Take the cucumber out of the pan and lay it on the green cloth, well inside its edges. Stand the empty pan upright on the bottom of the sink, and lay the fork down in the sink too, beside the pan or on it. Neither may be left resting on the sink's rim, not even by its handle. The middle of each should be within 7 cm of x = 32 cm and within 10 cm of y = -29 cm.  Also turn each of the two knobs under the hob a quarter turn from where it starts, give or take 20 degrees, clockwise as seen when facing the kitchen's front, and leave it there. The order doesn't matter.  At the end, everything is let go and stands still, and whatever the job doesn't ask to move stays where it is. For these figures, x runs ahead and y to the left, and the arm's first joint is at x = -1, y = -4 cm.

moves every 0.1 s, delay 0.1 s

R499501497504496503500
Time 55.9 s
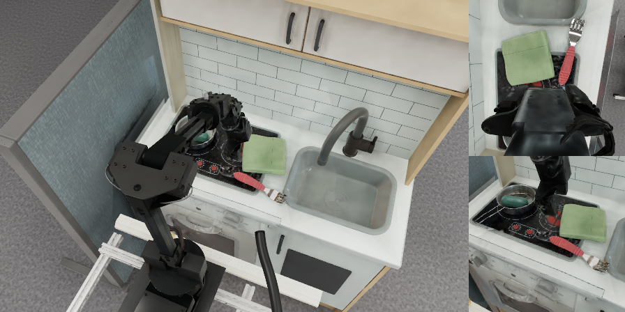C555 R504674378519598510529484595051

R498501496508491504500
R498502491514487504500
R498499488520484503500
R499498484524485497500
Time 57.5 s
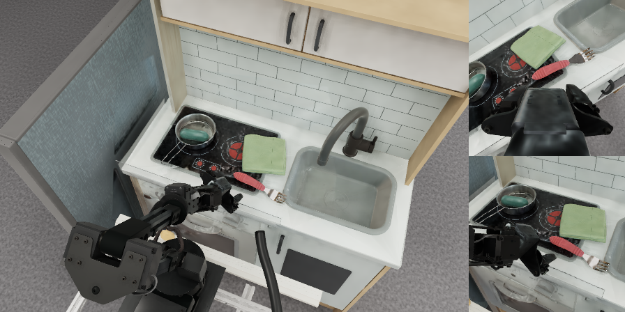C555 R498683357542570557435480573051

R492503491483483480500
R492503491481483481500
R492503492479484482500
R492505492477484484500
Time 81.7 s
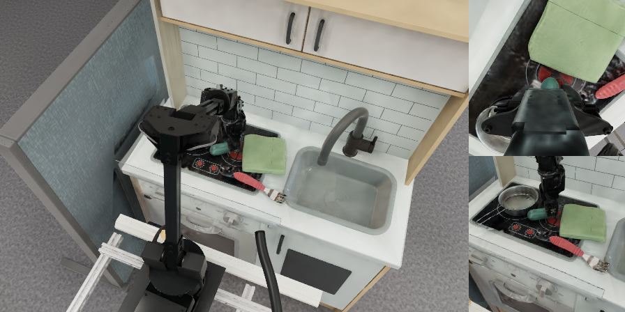C555 R498692393500600502471498596032

R499510498498501501486
R500510498498501501490
R500510498498502501491
R500510498498502501491
R499508499
R499507499
R500506499
R500506499
R500506499
R500505499
R500506499
R500506498
R500506499
R500506499
R500505499
R500505499
R500506499
R499503501499500500514
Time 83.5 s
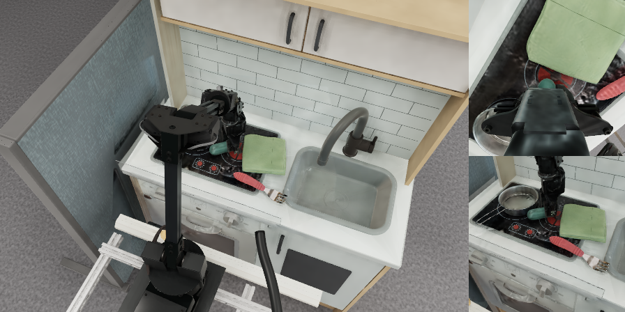C555 R498693393500600502471498596023

R499500502499500500509
R499501501499501501516
R500496501500501500510
R500496502501500500507
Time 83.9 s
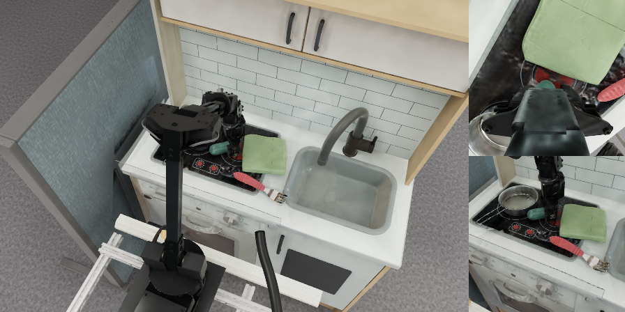C555 R498696393500600499472501596038

R499496502
R500496501
R500495501
R499499501
R500503501
R500502501
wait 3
R500501501500500500470
R500500501500500500470
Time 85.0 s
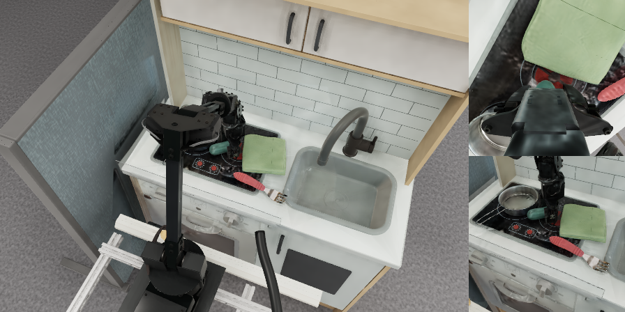C555 R498696393500600499473501596037

R500500500500500500482
R500500500500500500488
R500500500500500500489
R500500500500500500489
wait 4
R501488500
R503477500
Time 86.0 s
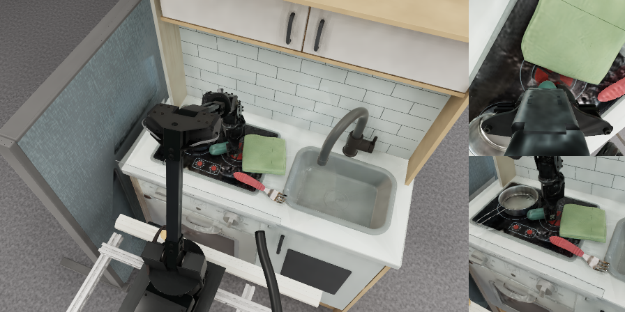C555 R498696392500600499473501596024

R519475498501501500490
R534477497502503499490
R546481495502505499490
R552484494503506499490
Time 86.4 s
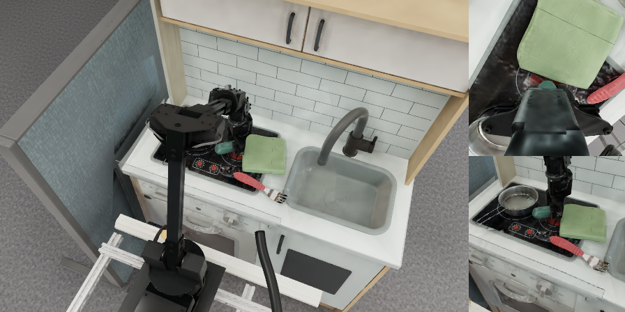C555 R501693391498600495472504596024

R549495493502507499490
R544505491501507500490
R526512493500504500490
R512518495
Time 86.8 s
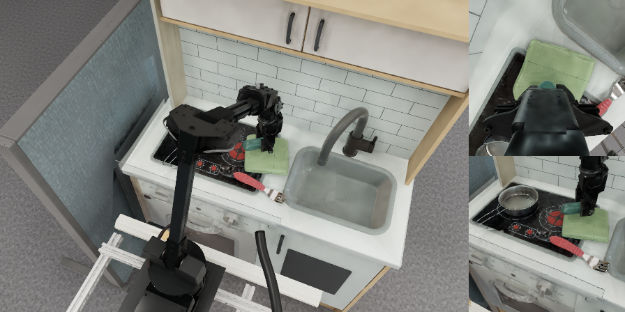C555 R520690390500600500478500598024

R504511498
R502504498
hold
hold
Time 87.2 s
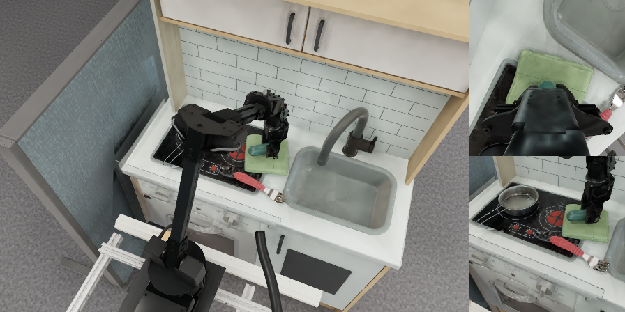C555 R522693390499600500480500598024

hold
R501500500500500500514
R501500500500500500513
R500500499500500500510
hold
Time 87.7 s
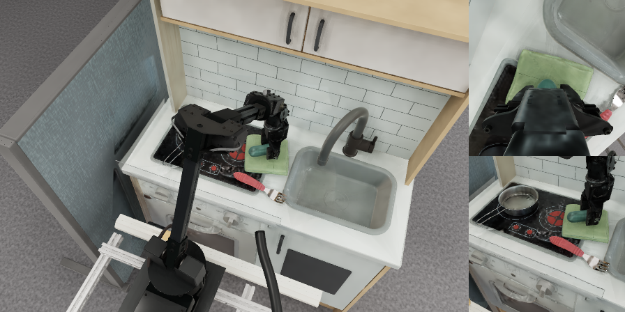C555 R522693389499600499480500598035

hold
hold
R500486500
R500471501
R476471500500501500500
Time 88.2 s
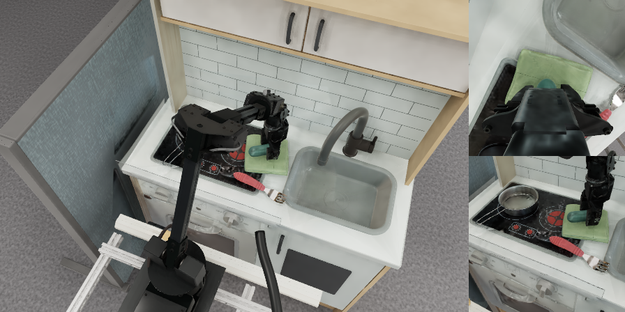C555 R521693389498600498480502598036

R454475504502502499500
R437481505502502499486
R429490505502500499486
R430495505502499499492
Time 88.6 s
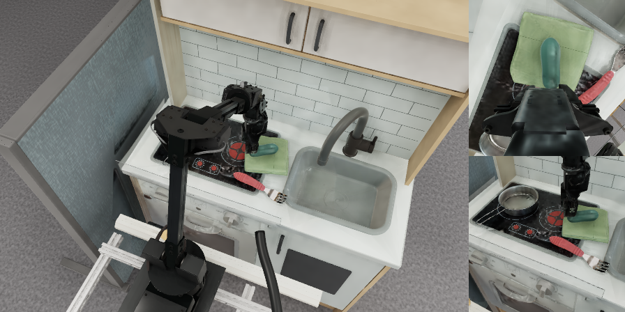C555 R506688389498600496486503599027

R432496504502499499500
R444497503502499500500
R455497502
R475496501
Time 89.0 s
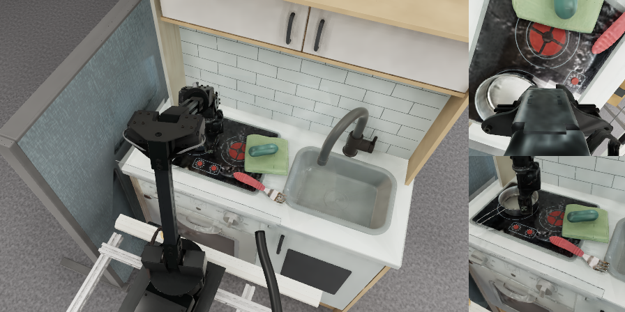C555 R484689390499600496488504599023

R489494501
R497493501
R499493501
R499493501
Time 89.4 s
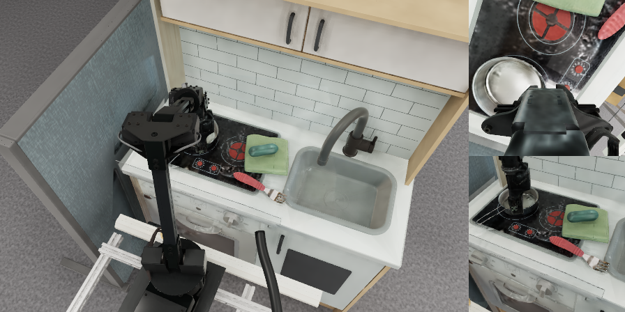C555 R480690390499600496486504599023

R498493501
R499495500
R500497500
hold
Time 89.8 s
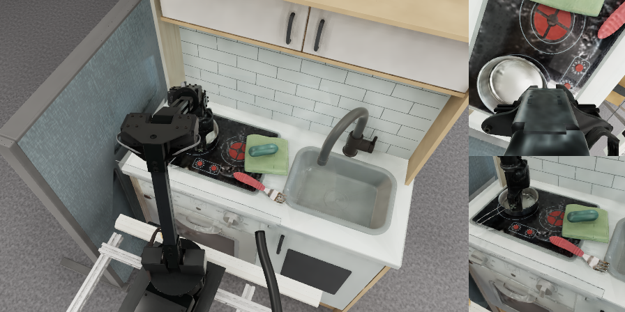C555 R480688391499600497486502599023

hold
hold
R500507499
R500515499
R500519500
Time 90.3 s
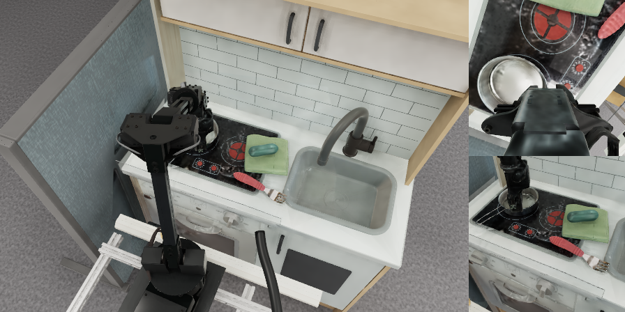C555 R480688391499600499487501599023

R500522499
R500516498498501500477
R500513497497501500477
R500510497497500500490
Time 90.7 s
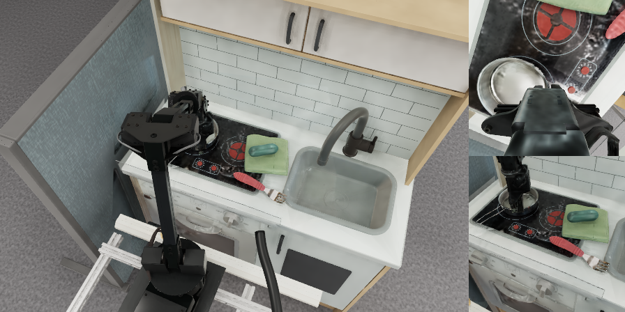C555 R480691392500600503487497599008

R500509497
R500509497
R500509497
R500508498
R500507498
R500506498
R500505499
R500505499
R500505499
R500505499
R500505499
R500505499
R500505499
R500505499
R500505499
R500505499
R500505499499500500514
R500505499499500500511
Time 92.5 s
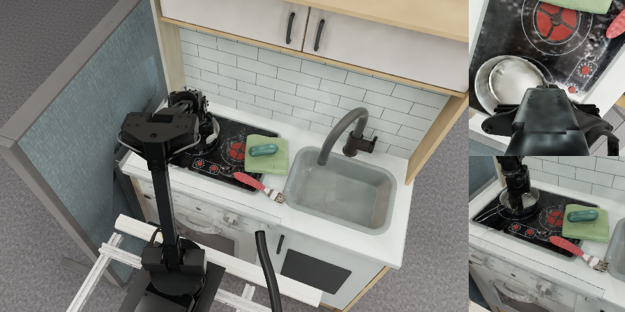C555 R480691392500600503488497599006

R500506498498500500508
R500496501
R500495502
R500496502
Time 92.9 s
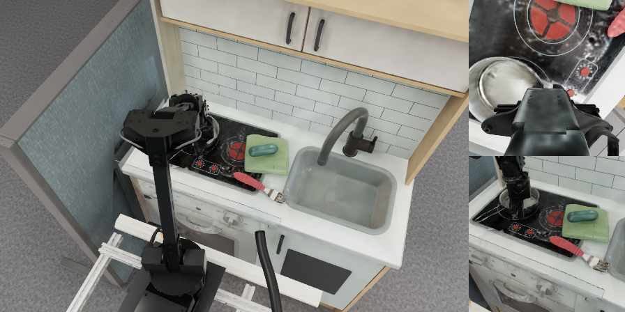C555 R480694391500600499488501599015

R500496501
R500496501
R500497501
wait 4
R500500500499500500485
R500500500500500500485
R500500500500500500495
R500500500500500500495
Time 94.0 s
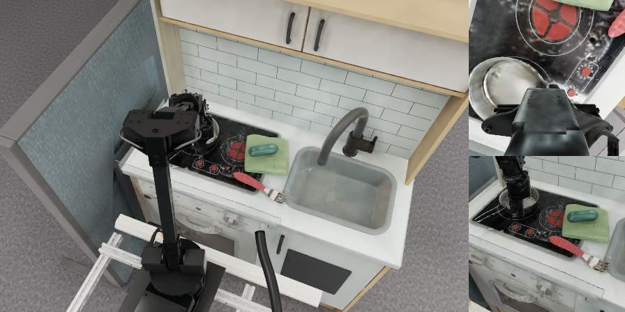C555 R480694391500600500487500599006

R500501499500500500495
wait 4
R500487497499504500495
R500474494500508500495
R505471483500515500495
R510471476502519500496
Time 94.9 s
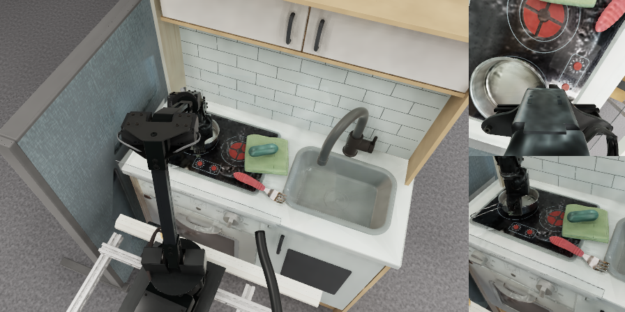C555 R480691388499600497496503600005

R511477473502525500496
R513484474503530499496
R518488471502531499496
R523489467502531499496
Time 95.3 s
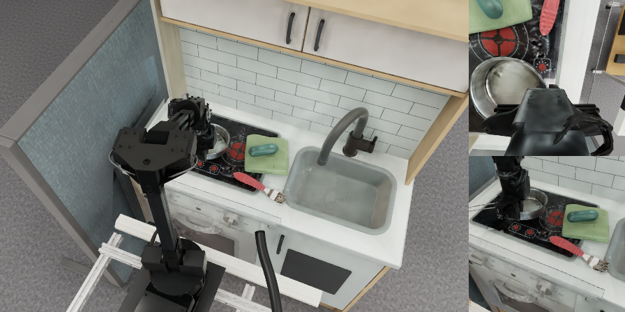C555 R483685377498600496532504595005

R533489465503529499496
R540491465503525499496
R546493467503523499496
R549495467502520498496
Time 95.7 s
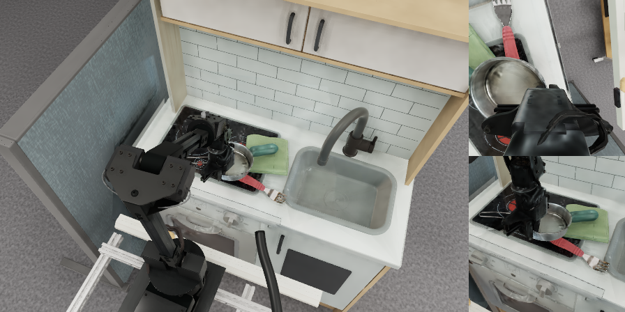C555 R494683363497600496563505577005

R551498470502517498496
R552499472502515498496
R554501474502513498496
R556504476501512499496
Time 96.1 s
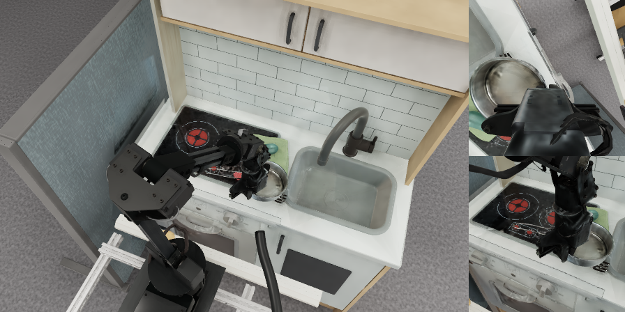C555 R510683352497600499577503564005

R558506481500511499496
R558510484499511500496
R556513495499509500496
R555515504500507500496
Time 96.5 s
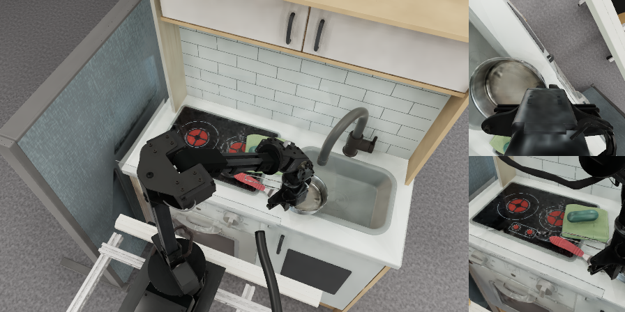C555 R528683348498600500584501555005

R550517515499505501496
R547518522499505501496
R545519523499504502496
R545520521499504502496
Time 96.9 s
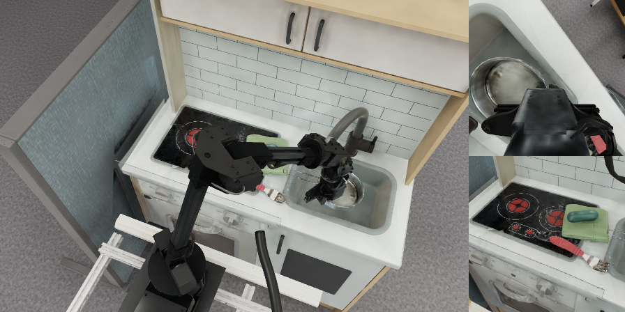C555 R551688354501600501588499548005

R531534514499504502496
R518547507499503501496
R507545501
R503536500500502501496
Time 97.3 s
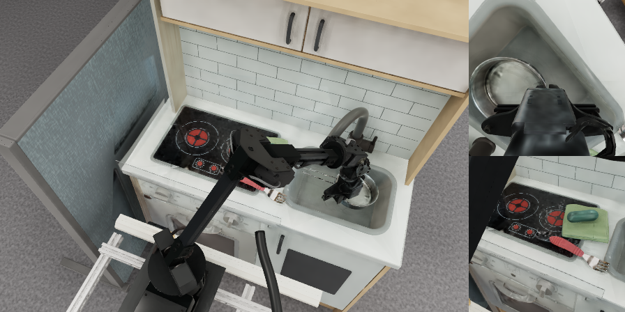C555 R561700359499600499589501545005

R503527500
R502525500
R502516500
R501508500
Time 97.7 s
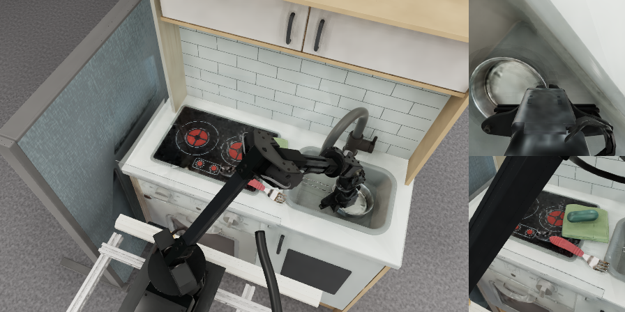C555 R561709359499600499590501544005

R502504500
R502504500
R502504500
R502504500
R501503499
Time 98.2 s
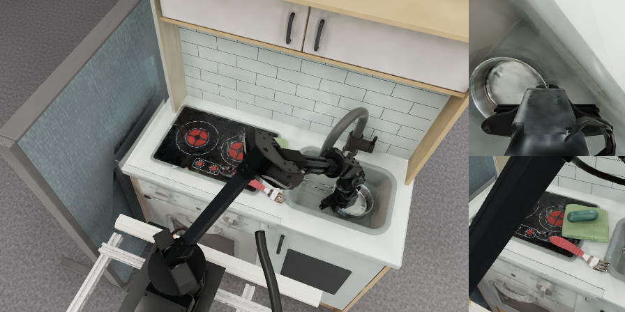C555 R561710360499600499590501544005

R500502499
R500502500
R500502499
hold
